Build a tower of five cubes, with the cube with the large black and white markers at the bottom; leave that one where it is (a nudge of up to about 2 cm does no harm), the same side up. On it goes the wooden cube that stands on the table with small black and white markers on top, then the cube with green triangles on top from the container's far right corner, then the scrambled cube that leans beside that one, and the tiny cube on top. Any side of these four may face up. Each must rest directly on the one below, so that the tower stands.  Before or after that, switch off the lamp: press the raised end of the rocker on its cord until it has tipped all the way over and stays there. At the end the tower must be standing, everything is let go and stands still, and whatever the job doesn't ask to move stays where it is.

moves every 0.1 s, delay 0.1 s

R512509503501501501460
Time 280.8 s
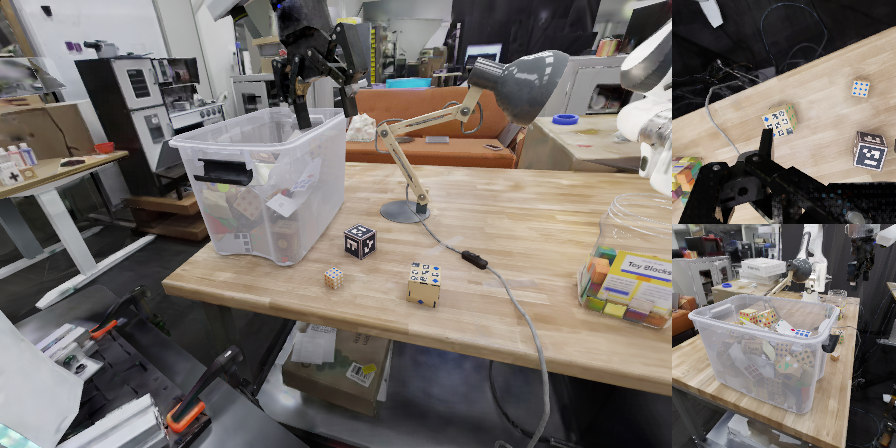C529 R498524360518597482423526558088e409419290

R523518507502502501460
R529521508502502501460
R536526511503503502460
R541527512503503503460
R545529514504503503460
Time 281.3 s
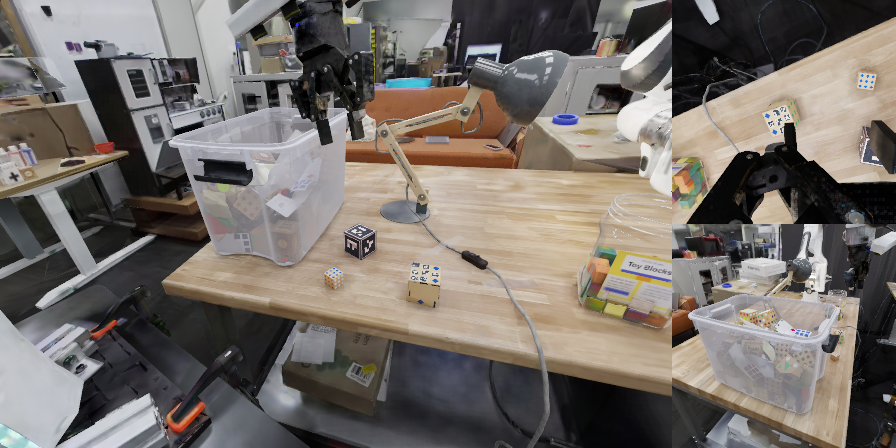C529 R504530362517597483424524560054e414419295

R538523512503502503460
R539524512503501503460
R540525513503501502468
R544527514503502502477
R538523512503501502486
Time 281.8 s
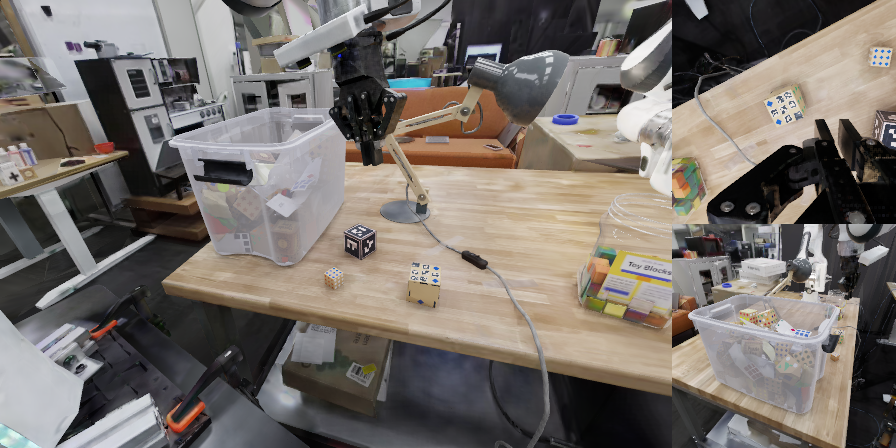C529 R515539365514598486426520564009e425422305

R539524512503501503495
R541525513503501503500
R544527514504502503500
R539524512503501502500
R540526512503501502500
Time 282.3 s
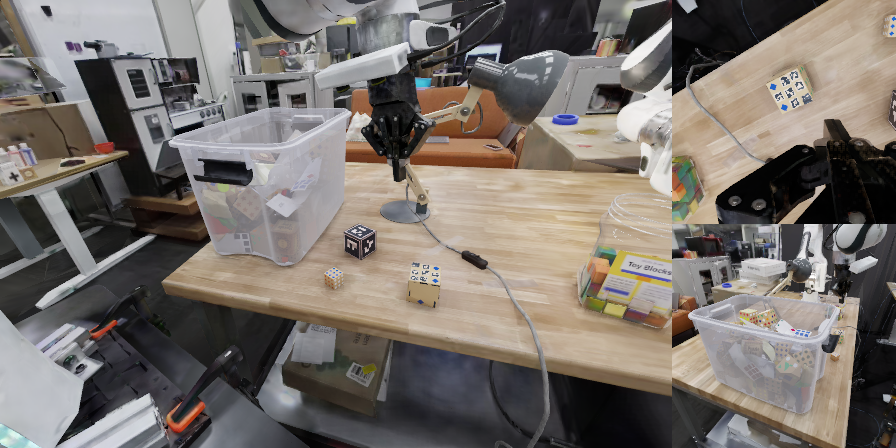C529 R528549370511599489428516567000e437428314

R542527513503501502500
R545528514503501502500
R539524512
R540525512503500501500
R541526514503500502500
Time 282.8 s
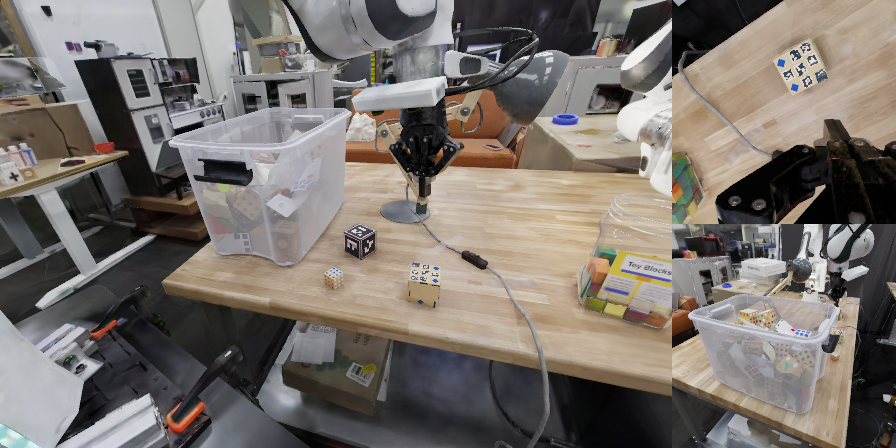C529 R540558373509599490429513569000e447436321

R544528515503501502500
R538524514503501502500
R539526514503501503500
R540527515504501503500
R543528516504501504500
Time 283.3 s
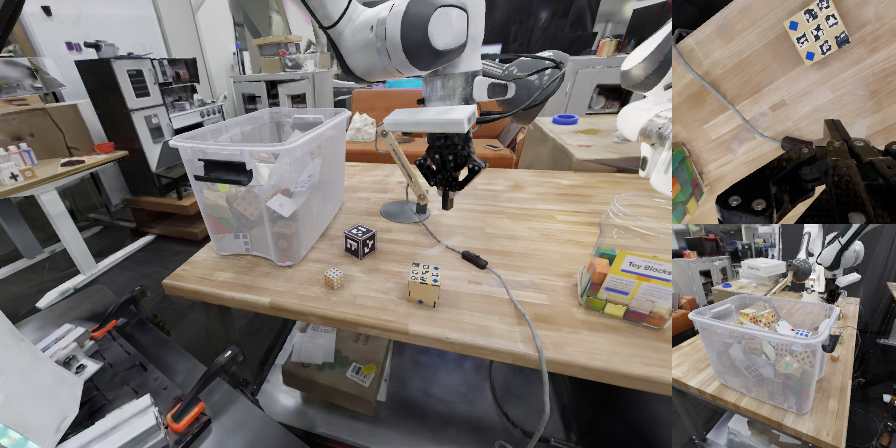C529 R552567377508599493431511571000e457446327

R536523513503501504500
R537523514503502505500
R539523516504502506500
R543524518505503506500
R537521516505502505500
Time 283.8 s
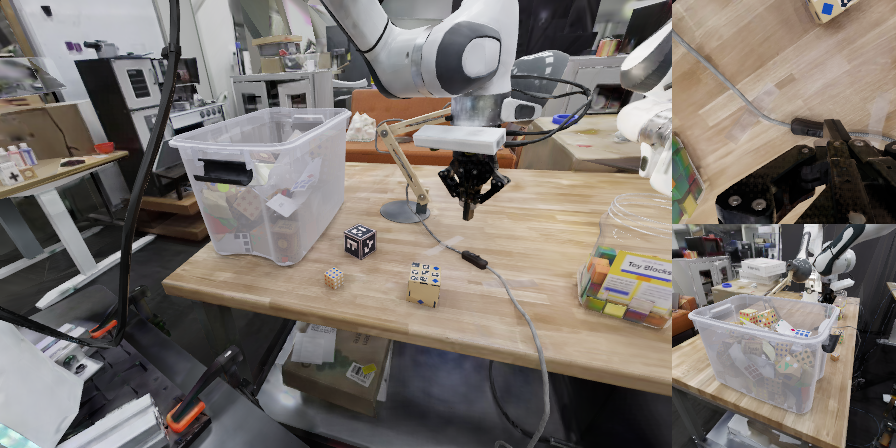C529 R564575382505600495433506574000e467460330

R535524514505501504500
R529525513504501504500
R526524513503500504500
R523522512503500503500
R517515510503500503500
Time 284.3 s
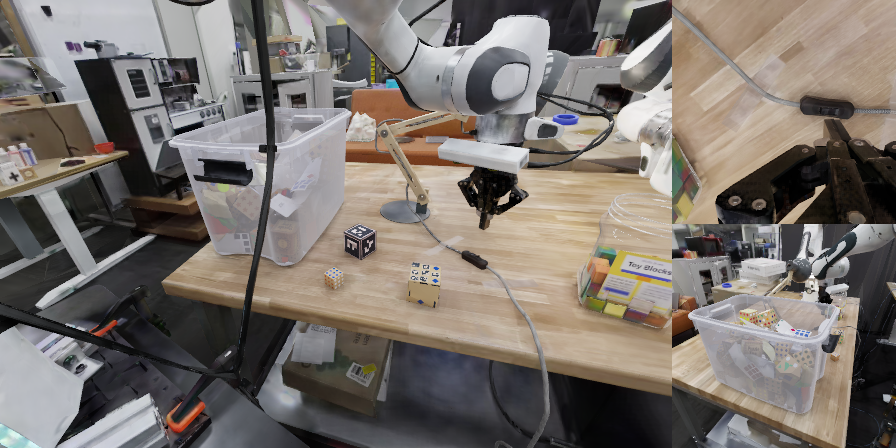C529 R573582385502600498435503576000e474473331

R511514507503499502500
R507512504502499502500
R504511503502499502500
R503511502502499503500
R502511502502499503500
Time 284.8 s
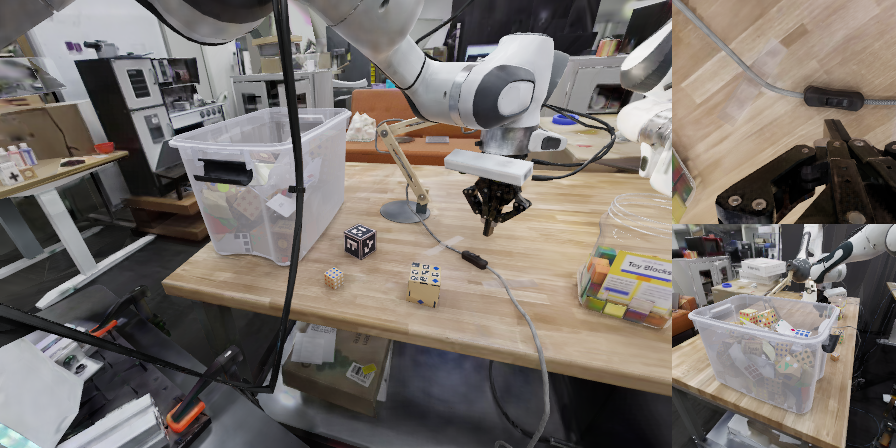C529 R576587387502600498435502576000e476482332

R502511501502499503500
R502511501
R501508501
R501505501
R500502501
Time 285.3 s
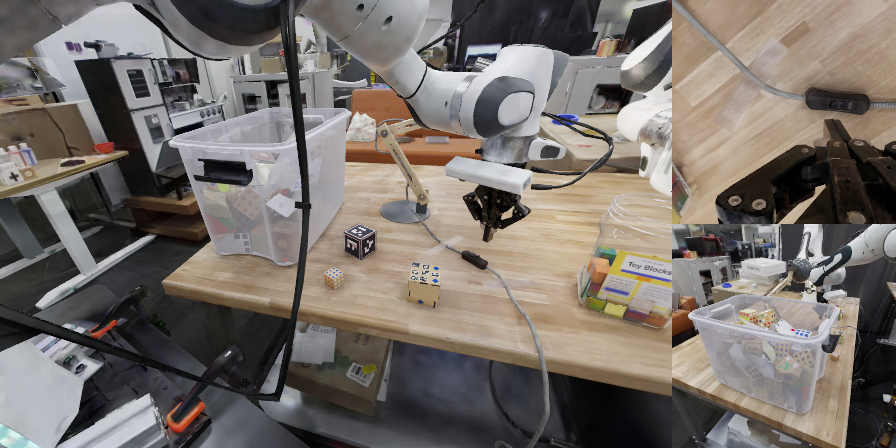C529 R577591387502600499436502576000e477485332

hold
hold
hold
hold
hold
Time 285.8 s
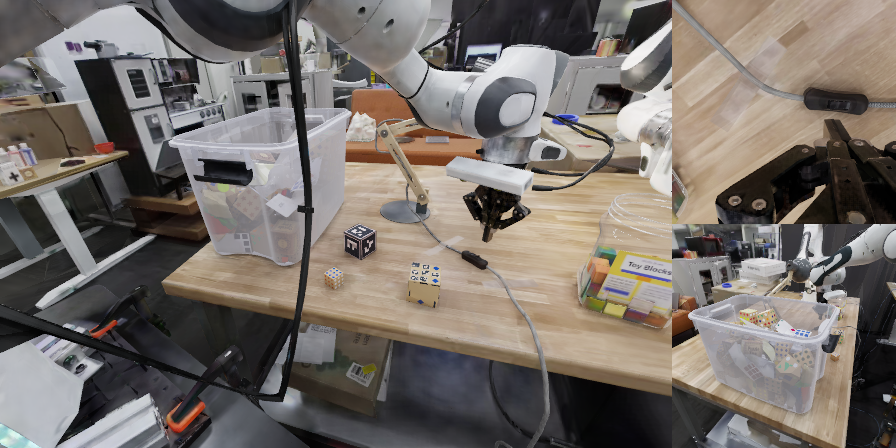C529 R577591387500600499435501576000e477486332

hold
hold
hold
hold
hold
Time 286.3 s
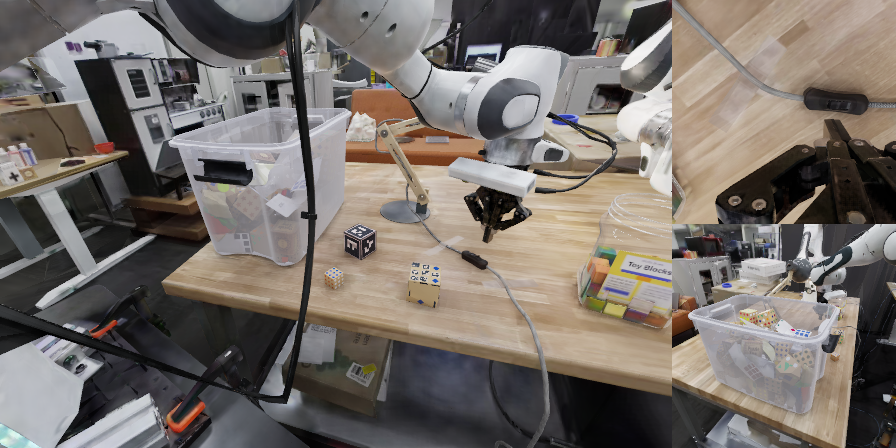C529 R577591387499600500435499576000e478487331

hold
R499503499
R498505499
R497507498
R497509498
R496510498
R497510498
R497510498
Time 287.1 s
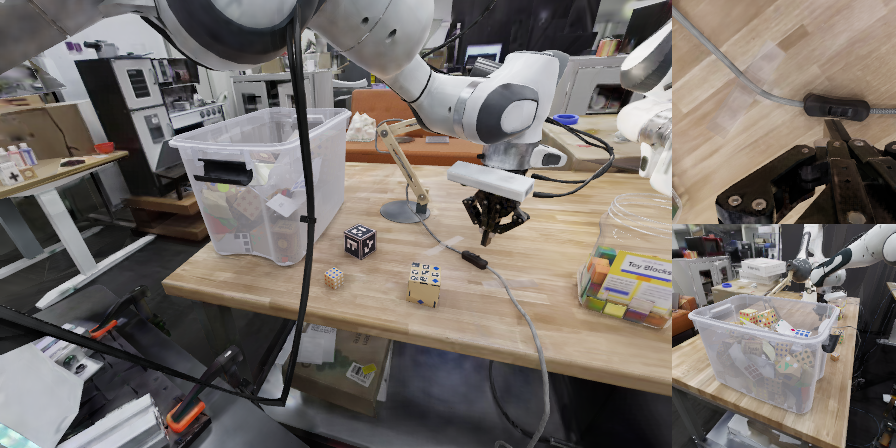C529 R576593386498600500435499576000e478488331

R497510498
R497509498
R498507499
R499505499
R499503500
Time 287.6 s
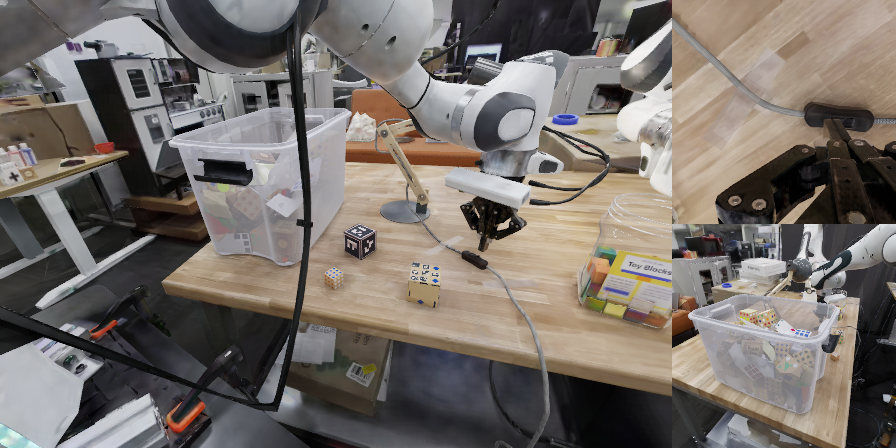C529 R575596386498600500435499576000e478489331

hold
R500504500
R499507499
R498506499
R499507500
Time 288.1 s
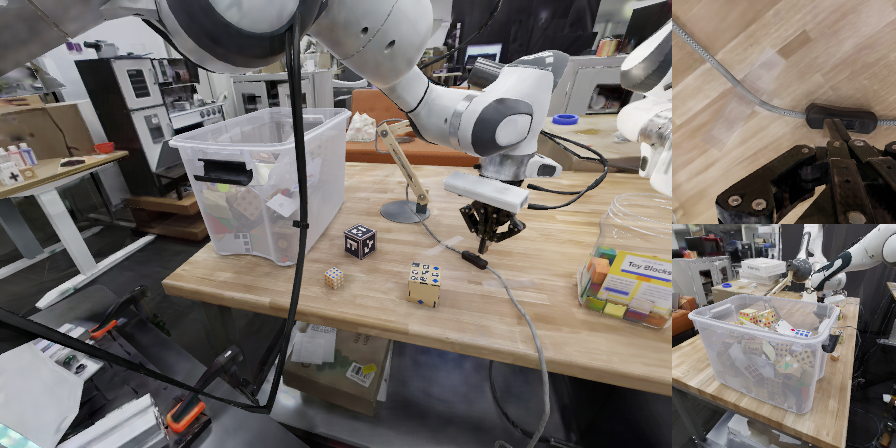C529 R575598386499600500435499576000e478489331

R500508500
R500508501
R501509501
R501510501
R502509501
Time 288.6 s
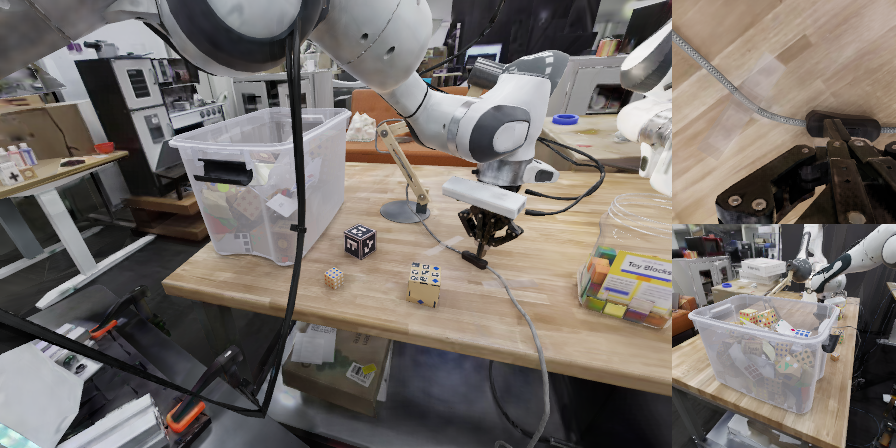C529 R574600385498600500435499576000e478490331

R502510501
R502512501
R502512501
R502515501
R502518501
R502520501
R500500500
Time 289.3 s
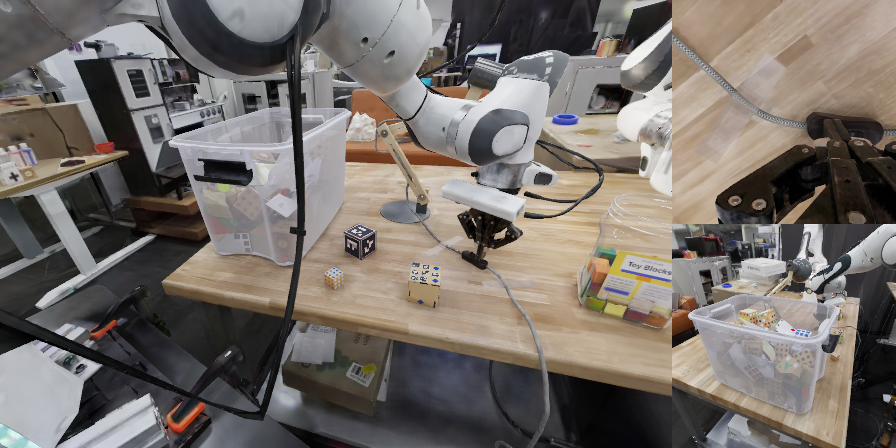C529 R574601385499600500435499576000e478490331

hold
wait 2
R498486499
R496472498
R485464491500494501540
R473460485500488501540
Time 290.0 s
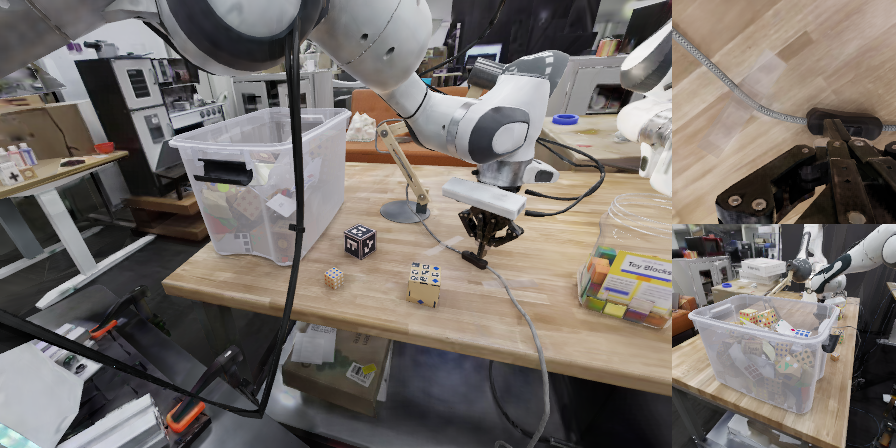C529 R575599386500600501434499576001e478487331

R461468477499483501540
R451477471499481501540
R451484470499482500540
R449485468499482500540
R449483467499480500540
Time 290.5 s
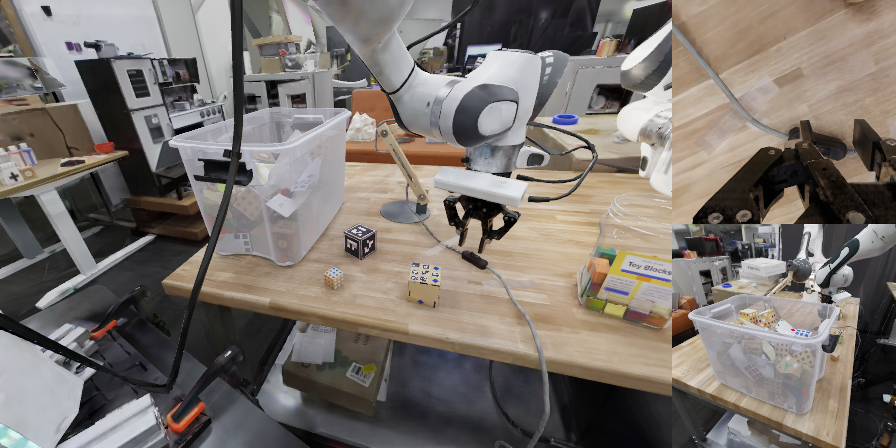C529 R565591380500600502421499561040e474470328

R455482470499482500540
R457480471499483499533
R462479473499485499524
R466480476499487499516
R471482478499489499507
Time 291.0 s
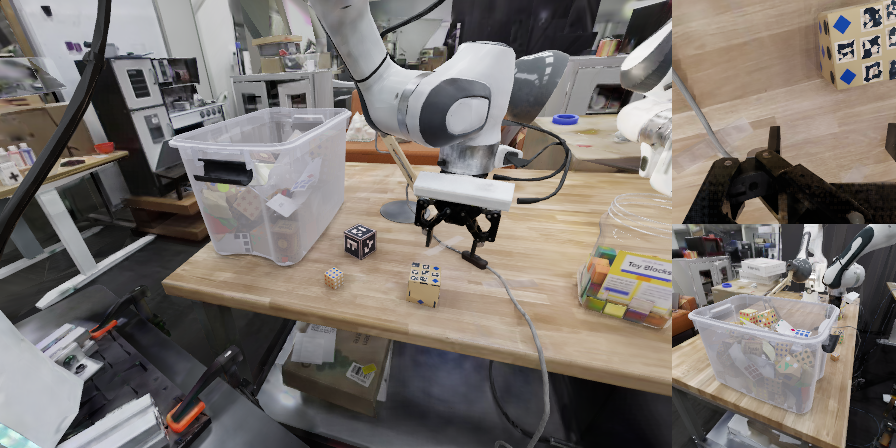C529 R551588372499600501410498544082e468455323

R479484483499491499500
R483486485499492499500
R487488487500492498500
R490489488500493498500
R492490488500494498500
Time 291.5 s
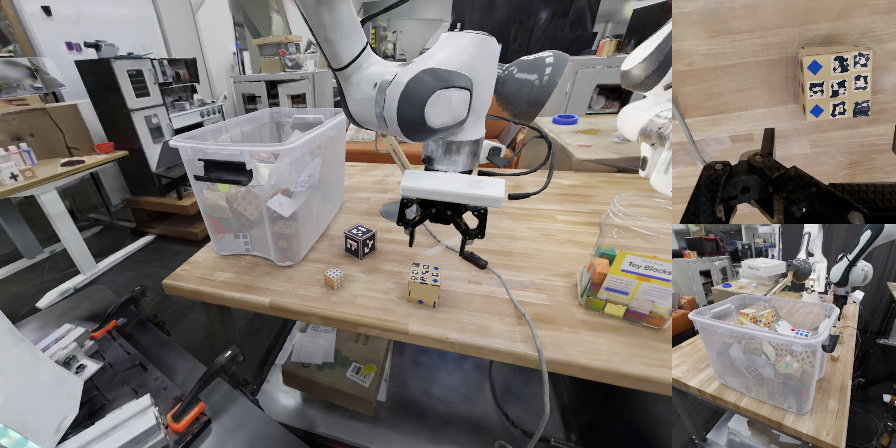C529 R543585368499600501406498534086e464448320

R493490488499494499500
R494490489499494499500
R494490490499494498500
R497491492500496498500
R499491493500497498500
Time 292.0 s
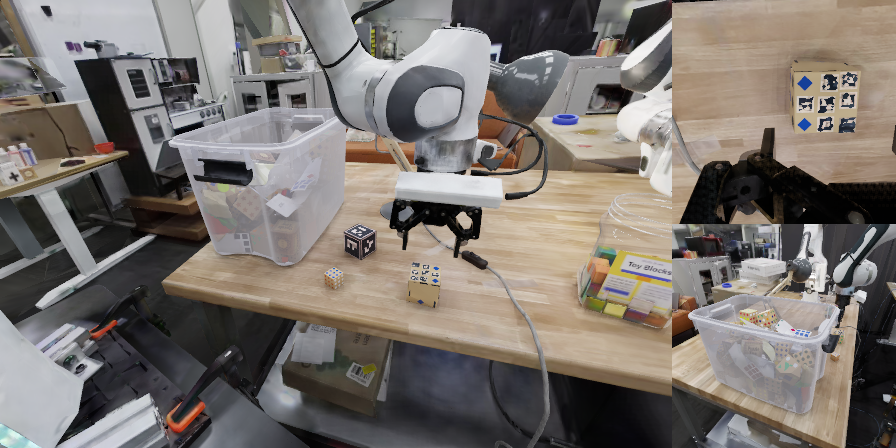C529 R540584365499600501404499527086e462445318

R501492495
R503492495
R504493496
R504493496
R503494496
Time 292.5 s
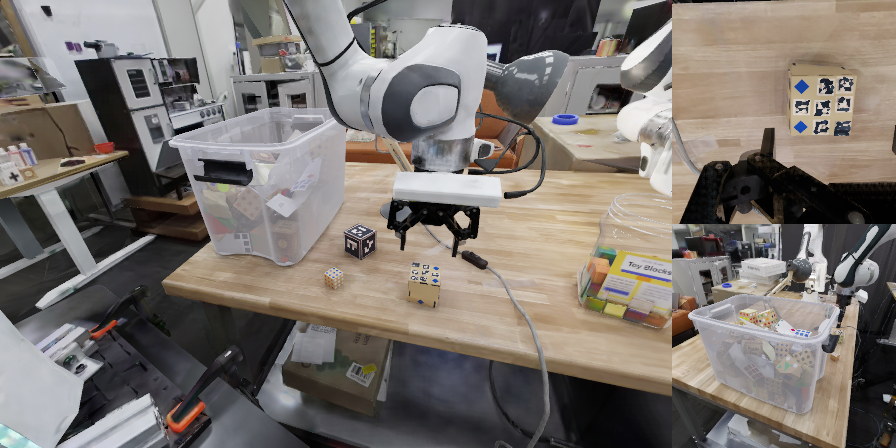C529 R539584364500600501403499525086e461444317

R502496497
R500498499
hold
hold
hold
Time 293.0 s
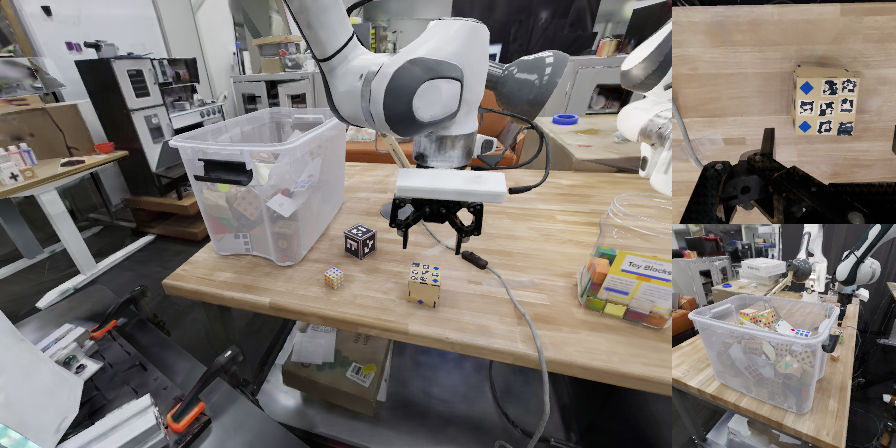C529 R540582363500600501403500525086e461443316

hold
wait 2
R498513498500503500500
R496524497500504501500
R496524497500504501500
R498529498500503501500
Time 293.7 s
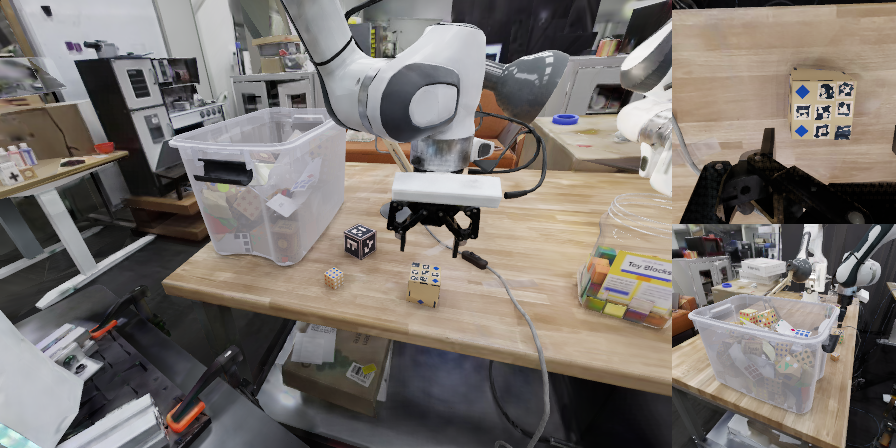C529 R539584363500600501403500526086e461444316

R501529499
R503527499
R504525499
R505522500
R506519500
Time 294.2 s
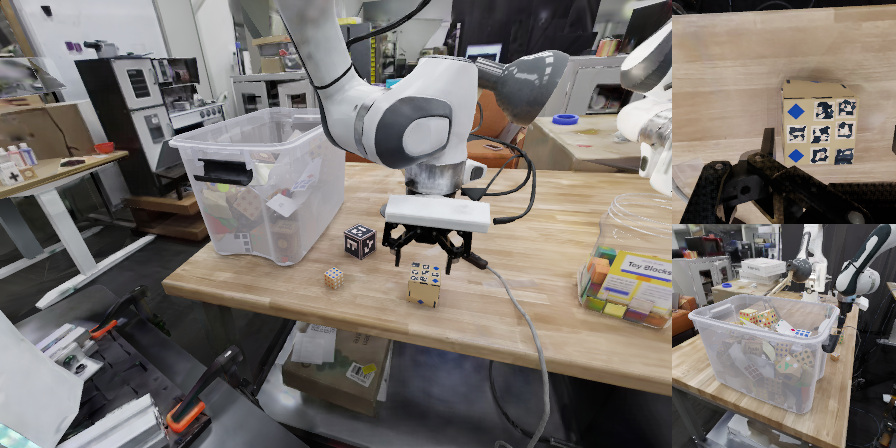C529 R537593362499600502404499527086e464448318

R507517500
R508516500
R509515501
R509514501
R509514501
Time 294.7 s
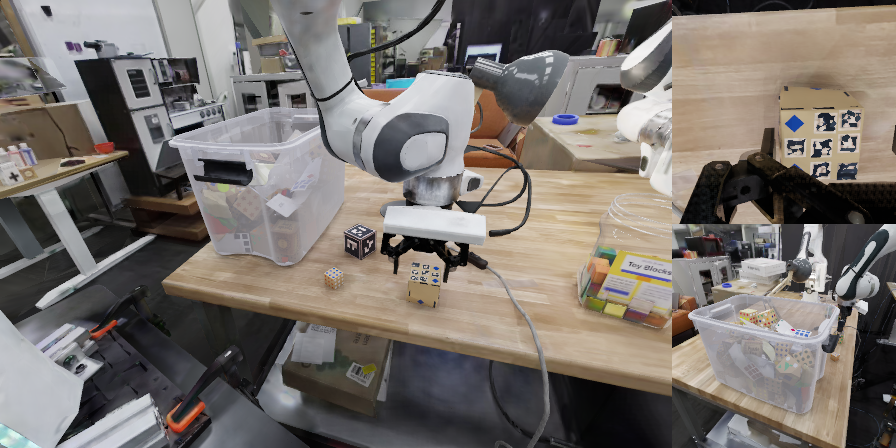C529 R536597362499600502404499528086e466450318

R509512501
R509510501
R509508501
R509506500
R508506500499501499460
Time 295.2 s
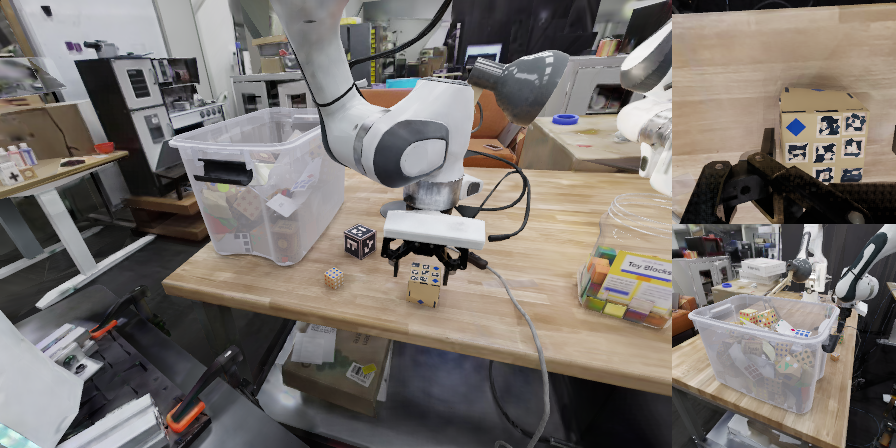C529 R537598363499600502404499528086e467451319

R507506500499501499460
R504505501499500500460
R502503502499500500460
R501501502499500500460
R499499501499500500460
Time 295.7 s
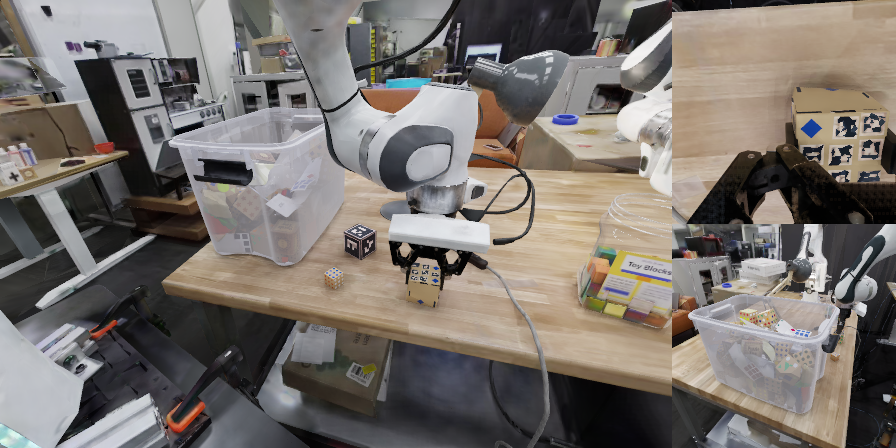C529 R539600363500600501404500528057e468453319

R498499500499500500460
R498499499500500500460
R498500498
R498500498
R498500498
R498500498
R498500498
R498500498
R498500498
R498500498
R498500498
R498499498
R498499498
R498499499
R498500499
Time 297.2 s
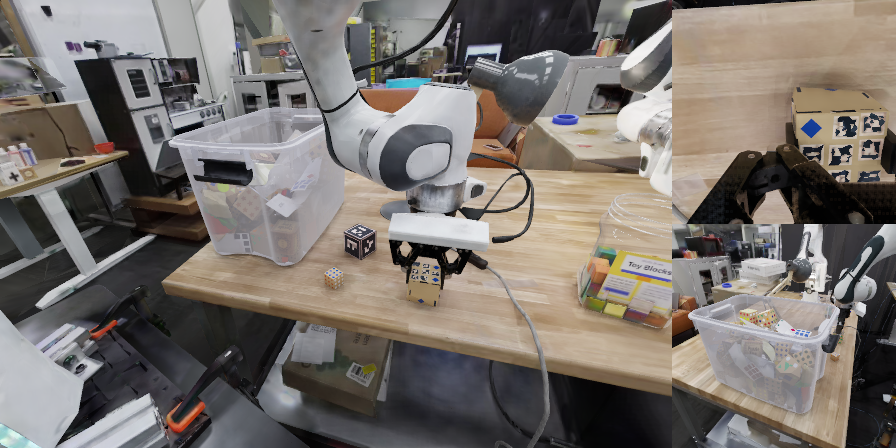C529 R539600363501600501404500529057e468453320

hold
hold
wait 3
R498487504
R496474506500498501490
R491466516500490500490
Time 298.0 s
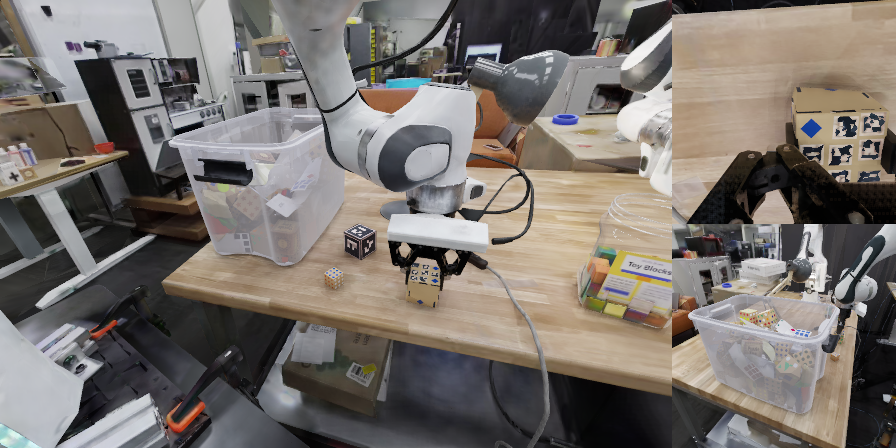C529 R538600362500600501404500529057e467452320

R487460524500482500490
R482461532499476500490
R479464535498473501490
R478468536498475501490
R478471536498477500490
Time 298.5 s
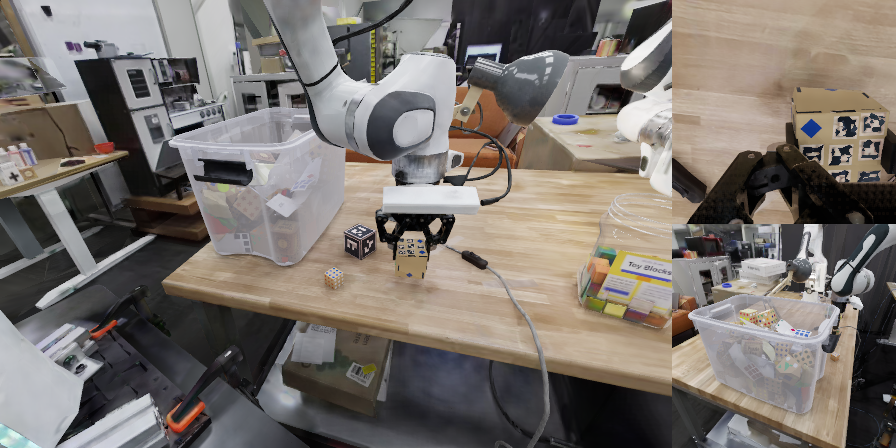C529 R532590373500600502400500507057e462447319

R482475531498481500490
R481475530498479500490
R481475531498476500490
R485478523498473499490
R489481516498472499490
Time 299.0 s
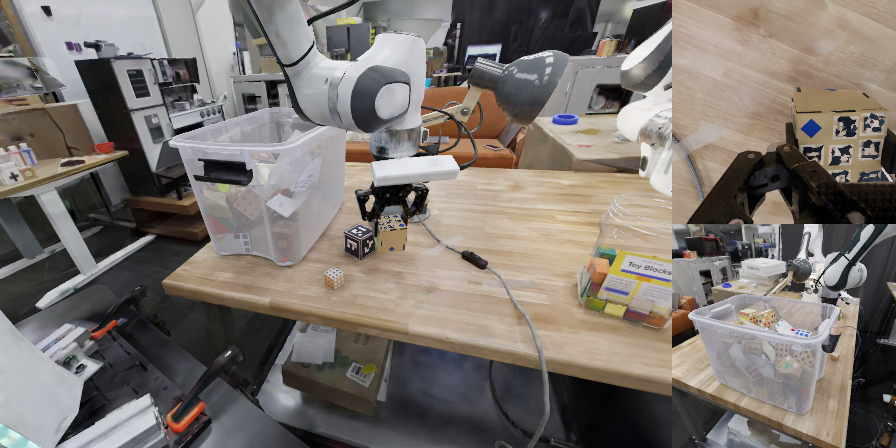C529 R523583387499600503403500477057e458443321

R487484516498472499490
R483485520498472500490
R478486528498473500490
R477486532498476500490
R483487528498481499490
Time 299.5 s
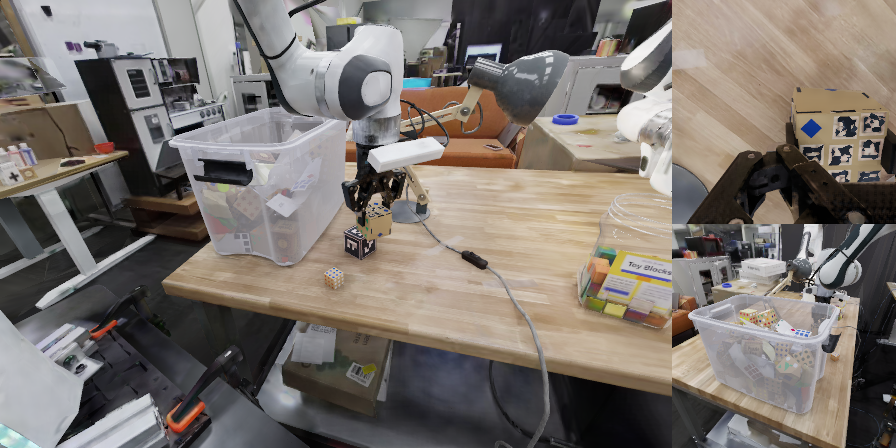C529 R514580395499600502416500446057e456442322

R488493524498483499490
R493498520498485499490
R497501517498487499490
R501506513498491499490
R504509510499494500490
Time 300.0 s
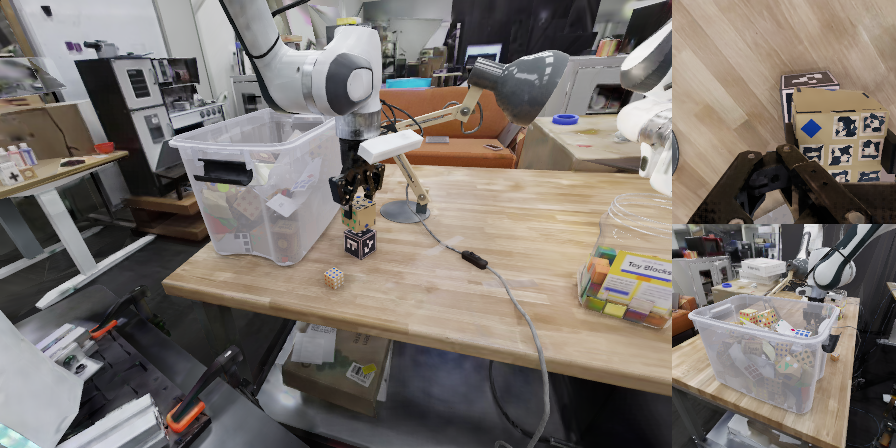C529 R508580400499600502425501434057e455442323

R507510508499497500490
R509510508
R511510509
R512507510
R513507510
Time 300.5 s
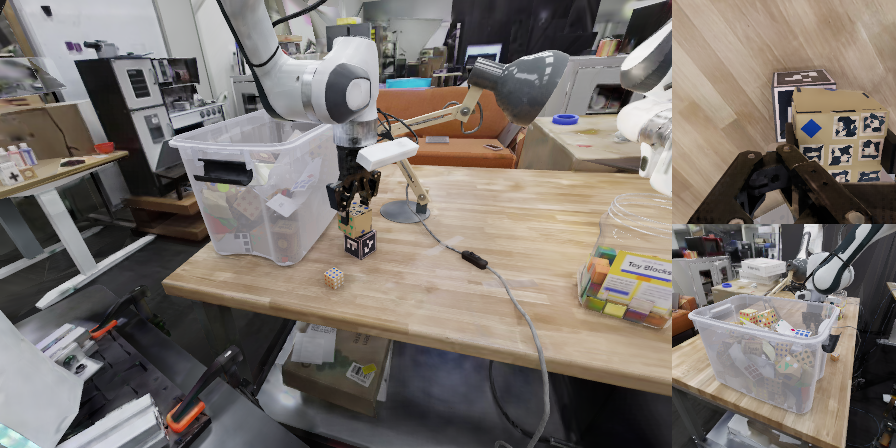C529 R506584400498600500427499431057e456444324

R513506510
R513505509
R513503509
R513501509
R513500510
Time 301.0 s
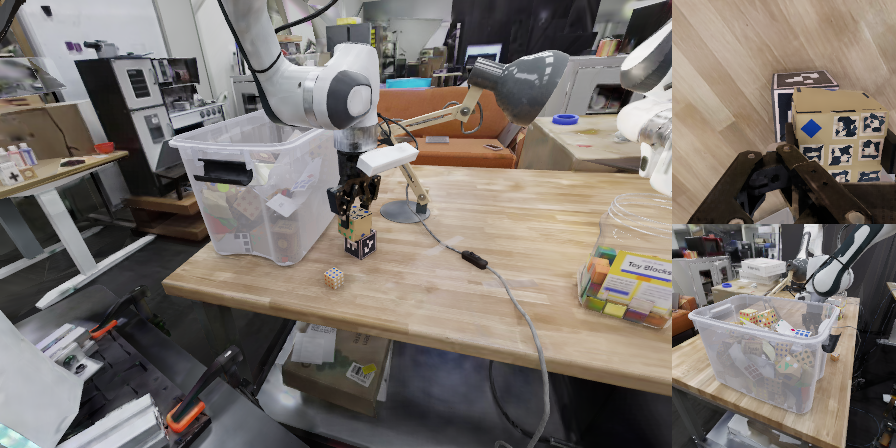C529 R506586400497600500427498431057e458445325

R513499510
R511500508
R507501506
R503501503
hold
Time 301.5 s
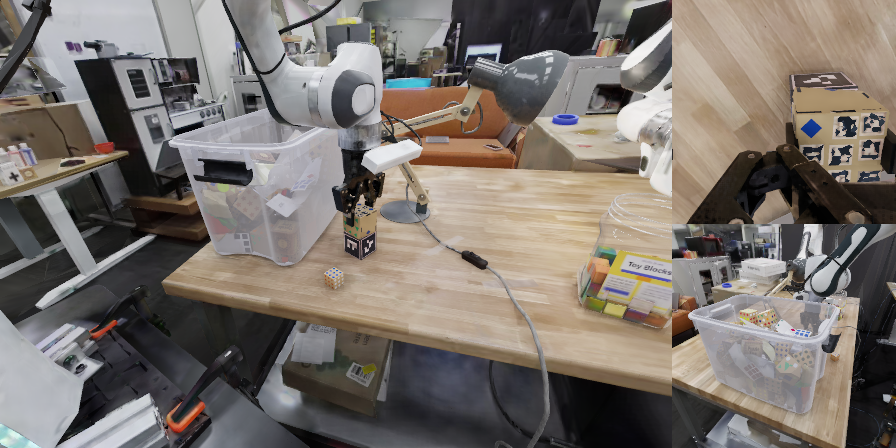C529 R510586403499600501428500431057e458447326

hold
R499499498
R499499498
R498499498
R498499498
R498499498
R498499498
R498499498
R498499498
R499498498
R499498498
R499498498
R499498498
R499498499
R499498499
hold
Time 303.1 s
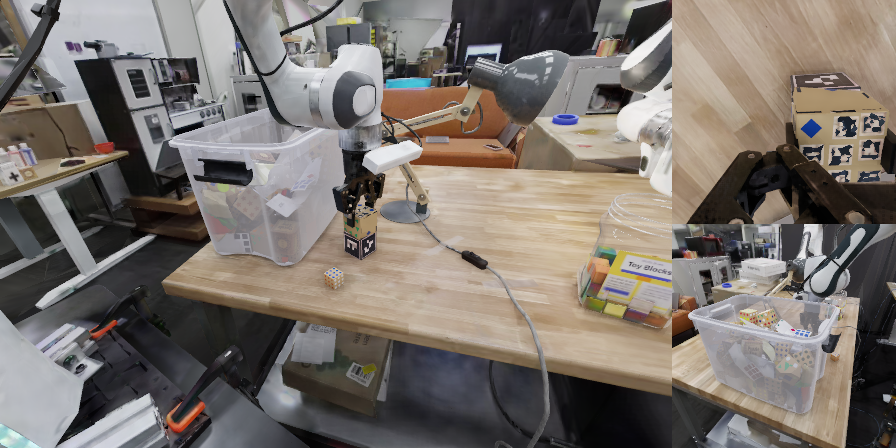C529 R510586403499600501428500431057e458447327

hold
hold
hold
hold
hold
hold
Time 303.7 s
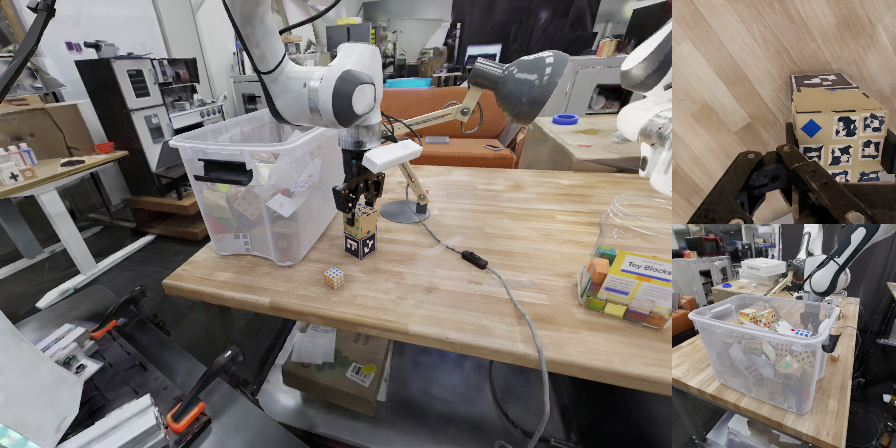C529 R509586403499600500428500431057e458447327

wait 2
R500501501
R500502501
R500503501
R500504501
R501504501
R501504501
R501503501501500500530
R502503501501500500530
R502503502501500500530
R502503502501500500523
